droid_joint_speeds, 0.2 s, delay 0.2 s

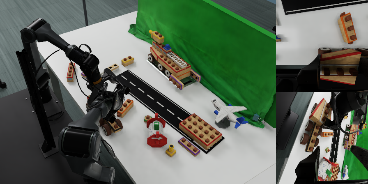R joints 46 66 -39 4 27 -76, 209 -74 155, 44 48 -76, 74 29 61, 98. L joints -56 94 -61 10 56 -61, 200 61 74, 16 1 -99, 1 -100 -1, 95. Camera -192 -832 994, 41 62 -67, 84 -55 0

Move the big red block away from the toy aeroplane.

[0.00, 0.00, 0.00, 0.00, 0.00, 0.00, 0.02, 0.00, 0.00, -0.01, 0.00, 0.00, -0.01, 0.00]
